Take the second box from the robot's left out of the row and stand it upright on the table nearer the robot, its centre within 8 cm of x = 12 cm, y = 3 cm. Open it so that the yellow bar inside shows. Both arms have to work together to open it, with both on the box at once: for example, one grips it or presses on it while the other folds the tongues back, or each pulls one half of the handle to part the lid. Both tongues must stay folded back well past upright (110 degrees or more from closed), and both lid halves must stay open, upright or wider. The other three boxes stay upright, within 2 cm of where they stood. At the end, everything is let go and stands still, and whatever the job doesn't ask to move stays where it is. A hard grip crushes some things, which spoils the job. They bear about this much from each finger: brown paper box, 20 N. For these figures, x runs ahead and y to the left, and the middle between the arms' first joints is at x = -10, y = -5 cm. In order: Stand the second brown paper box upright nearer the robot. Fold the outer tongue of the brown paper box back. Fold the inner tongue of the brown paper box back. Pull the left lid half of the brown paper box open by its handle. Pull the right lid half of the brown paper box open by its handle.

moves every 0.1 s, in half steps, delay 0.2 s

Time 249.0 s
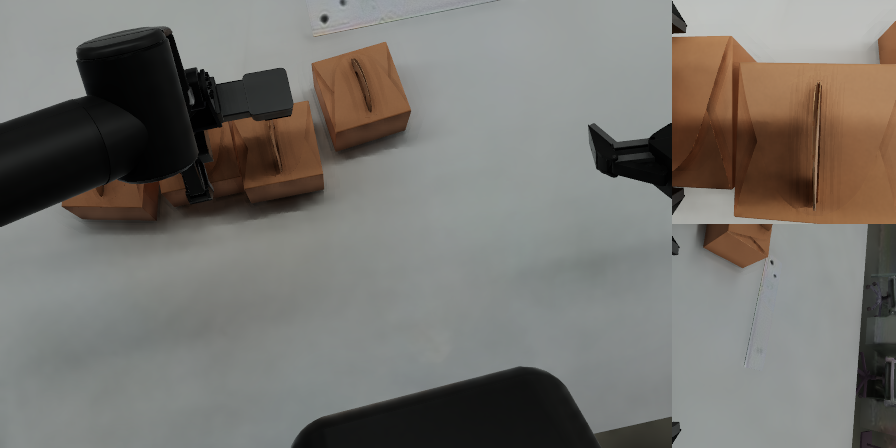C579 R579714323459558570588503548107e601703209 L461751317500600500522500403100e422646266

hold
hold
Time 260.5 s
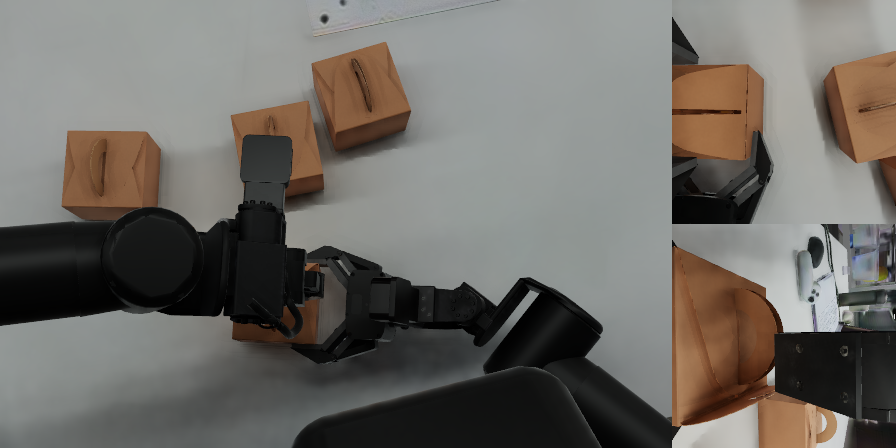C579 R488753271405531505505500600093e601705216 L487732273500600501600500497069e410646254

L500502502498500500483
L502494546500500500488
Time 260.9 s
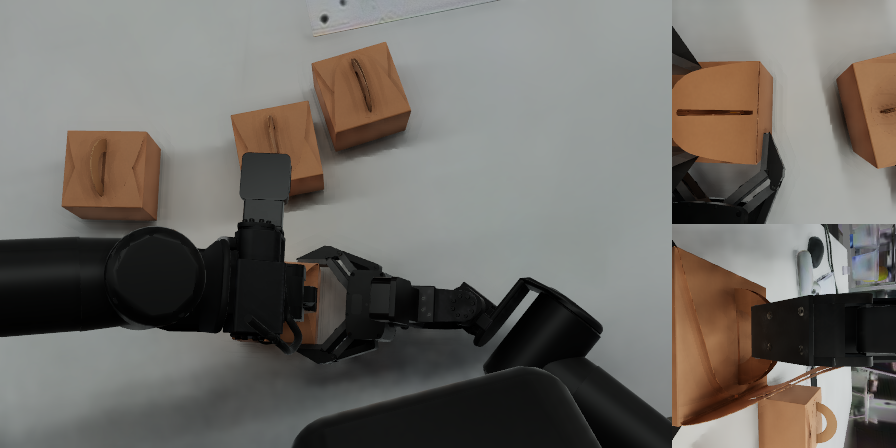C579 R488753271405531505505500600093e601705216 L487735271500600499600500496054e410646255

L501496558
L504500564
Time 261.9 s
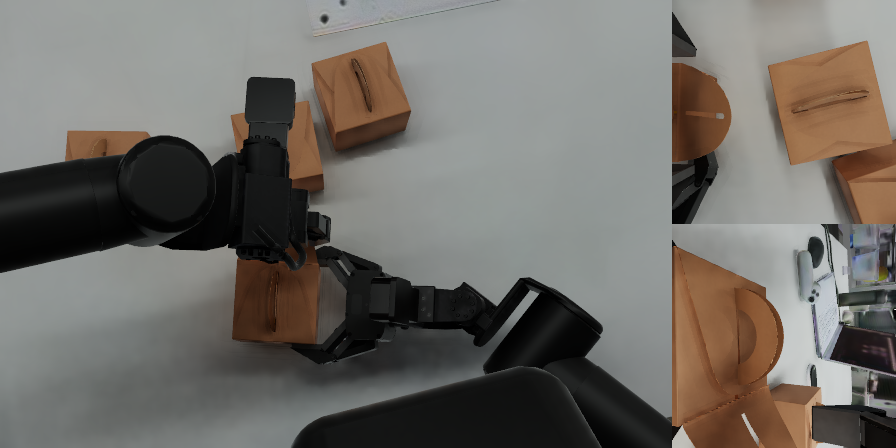C579 R488753271405531505505500600093e601705216 L487735287499600501600501496078e415645260

L498524471
L497524467
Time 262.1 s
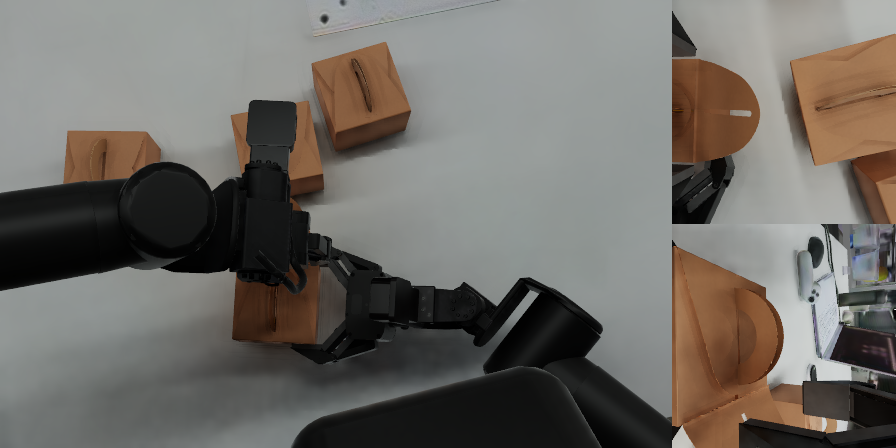C579 R488753271405531505505500600093e601705216 L487737283500600501600500496079e414647259

L500518473
L500518482
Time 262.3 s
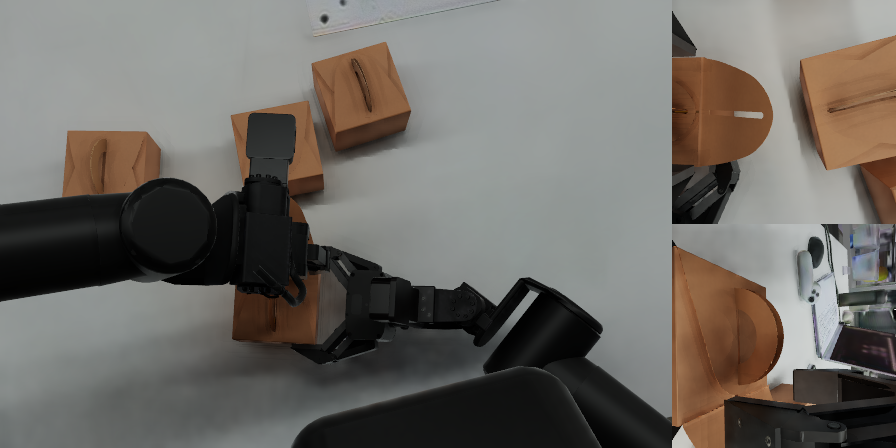C579 R488753271405531505505500600093e601705216 L487739281499600501600501496079e413648258

L501518488
L500516492
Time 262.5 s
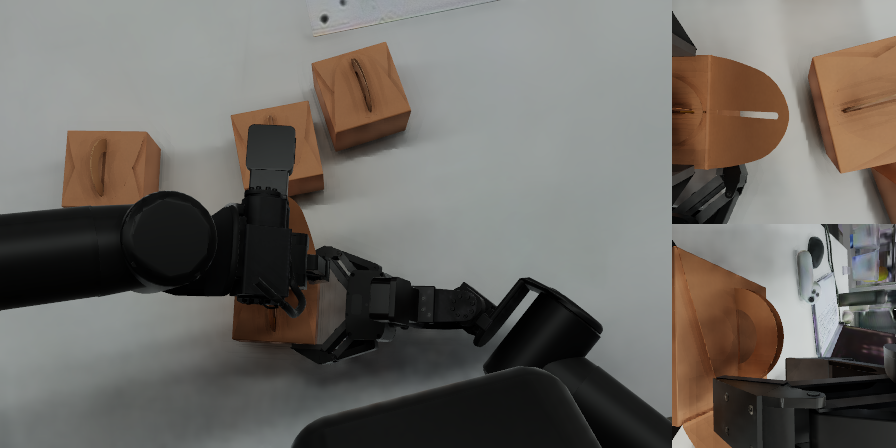C579 R488753271405531505505500600093e601705216 L487741279499600501600501496079e413649257

L499514494
L501512496
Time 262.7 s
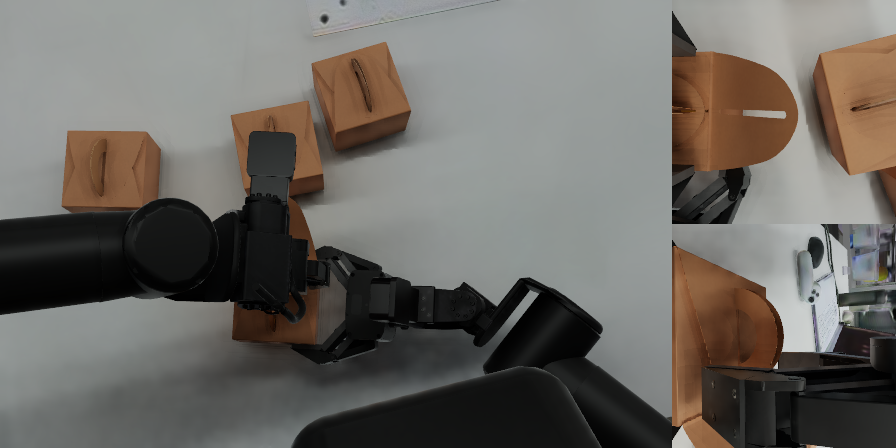C579 R488753271405531505505500600093e601705216 L487743277499600501600501496079e413650257

L501512496
L501512496
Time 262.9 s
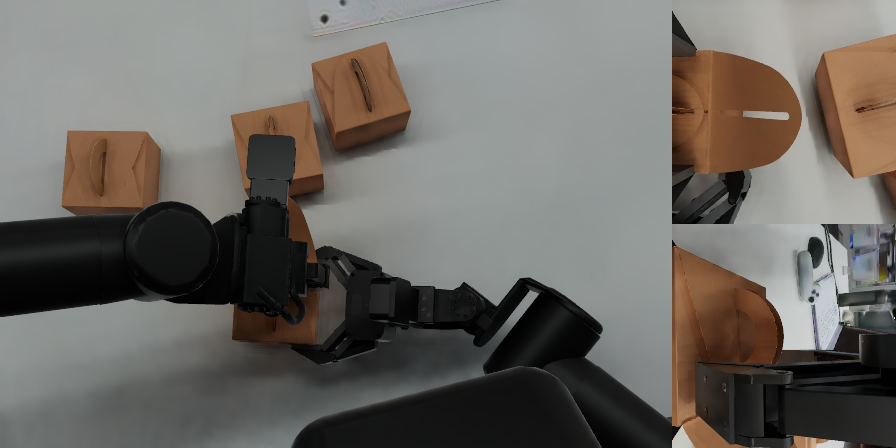C579 R488753271405531505505500600093e601705216 L487744277499600501600501496079e413651257

L501508496
L500504498498500500477
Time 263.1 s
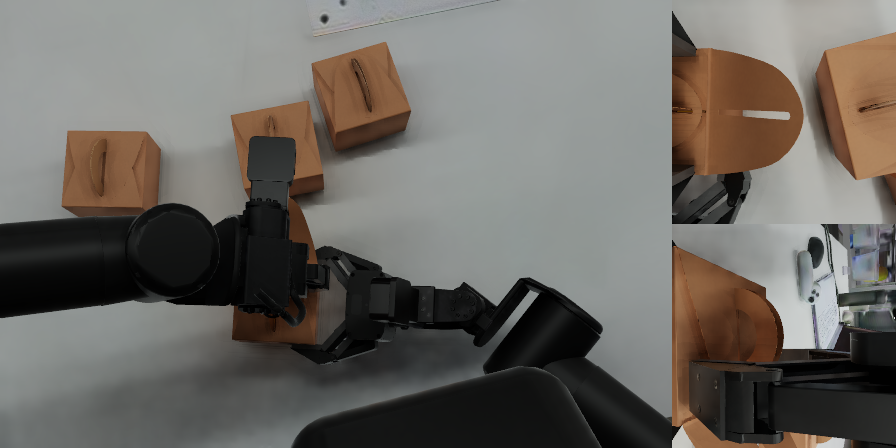C579 R488753271405531505505500600093e601705216 L487745277499600501600501496079e413651257

L500504498500500500477
L500502498500500500484
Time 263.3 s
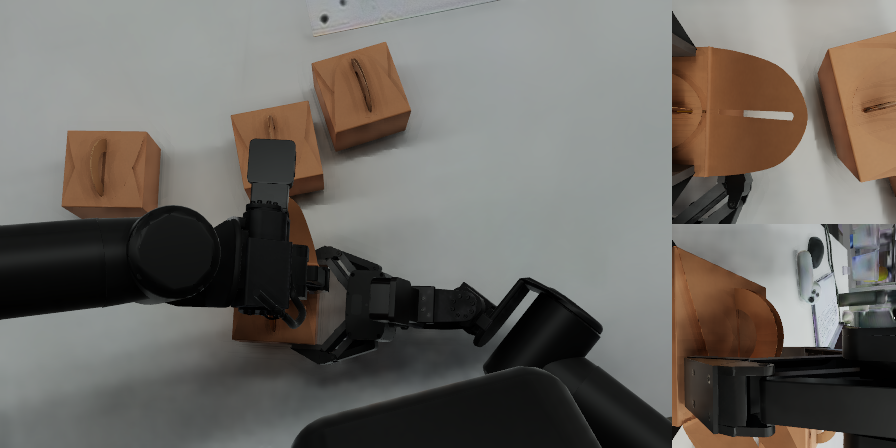C579 R488753271405531505505500600093e601705216 L487745277499600500600501496076e413652257

L498504498500500500494
L498504498500500500495
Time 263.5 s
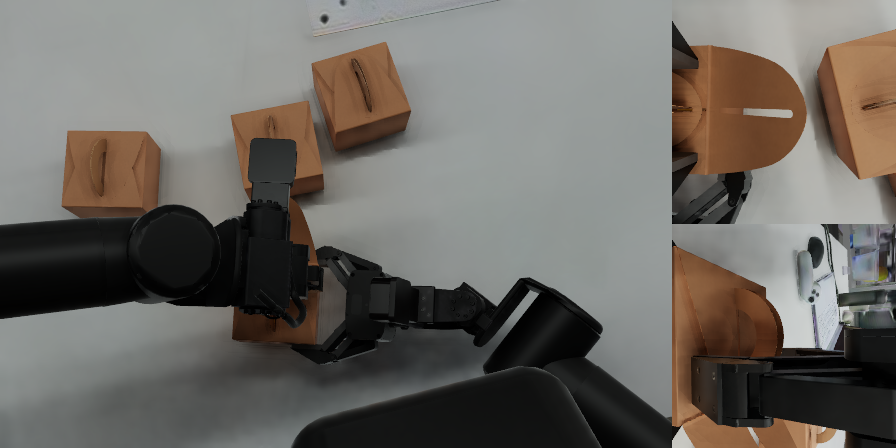C579 R488753271405531505505500600093e601705216 L487745277500600500600500496062e413652257

L498504498500500500495
L498504498498500500505
L498504498
L498504498
L500504498
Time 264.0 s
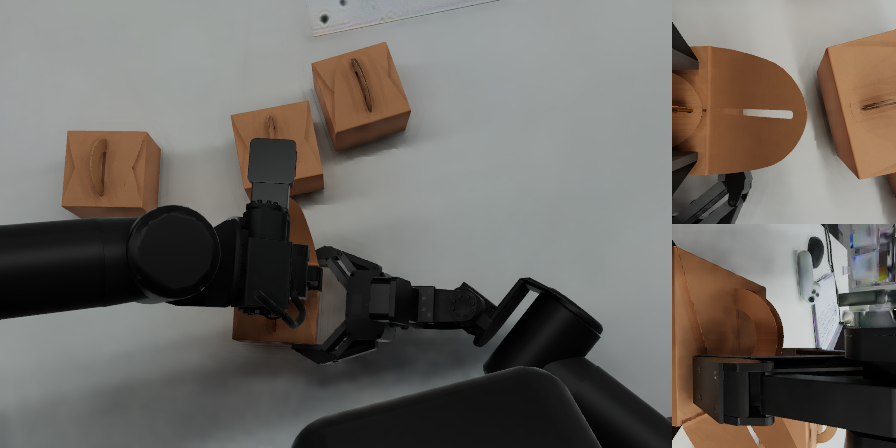C579 R488754271405531505505500600093e601705216 L487745277500600501600500496061e413652257

L500504498
L498504498
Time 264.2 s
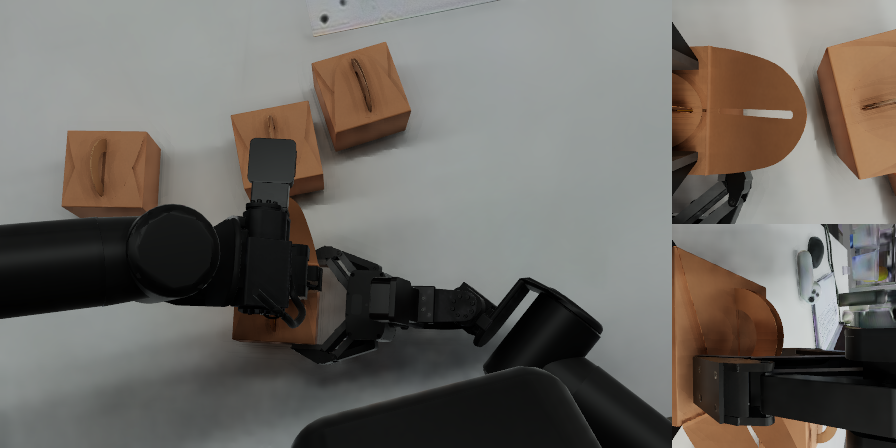C579 R488754271405531505505500600093e601705216 L487745277500600500600500496060e413652257

L498504498
L498504498
L500504498
L500494498
L498484500
L499466494
L500452490
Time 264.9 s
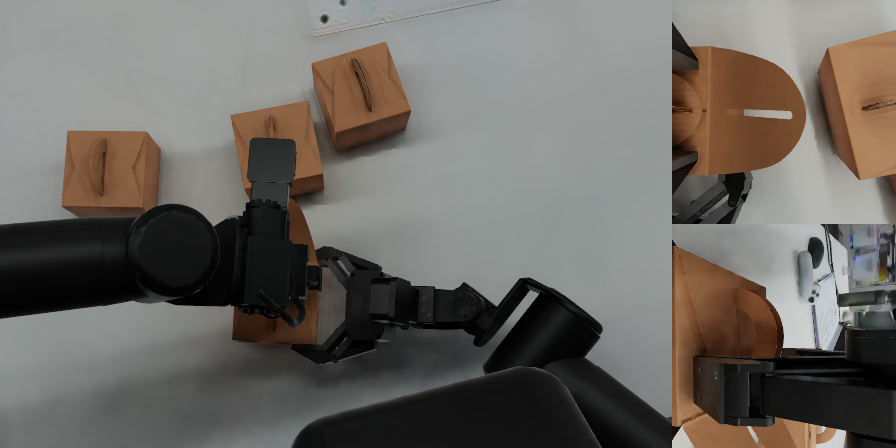C579 R488753271405531505505500600093e601705216 L487744277500600500600500496060e413651257

L501452478
L501454469
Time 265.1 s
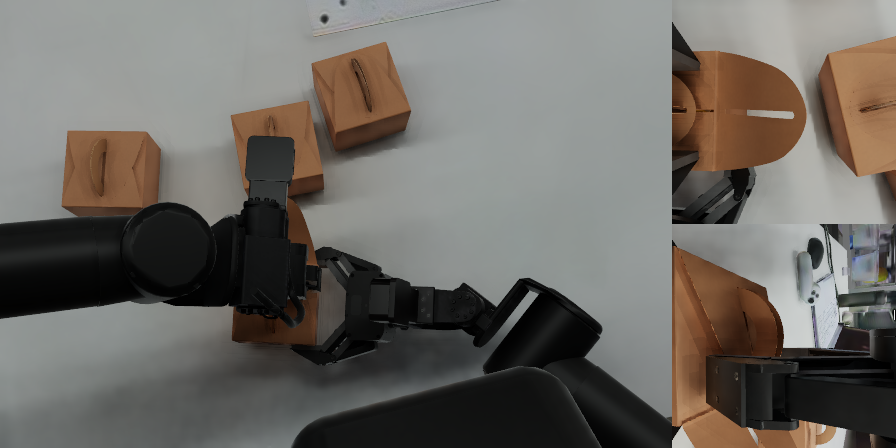C579 R488753271405531504504500600093e601705216 L487740276500600500600500496060e412649256

L500466463
L500476463
